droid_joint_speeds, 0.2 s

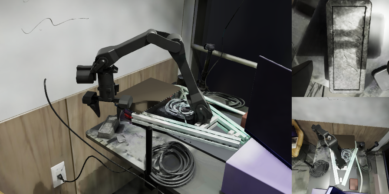R joints 44 114 88 -65 0 104, 265 259 67, -1 0 -100, -86 -51 1, 76. Camera -514 864 698, 60 -63 -49, -72 -69 0

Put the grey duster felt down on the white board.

[0.01, 0.11, -0.32, 0.44, 0.00, 0.01, 0.12]
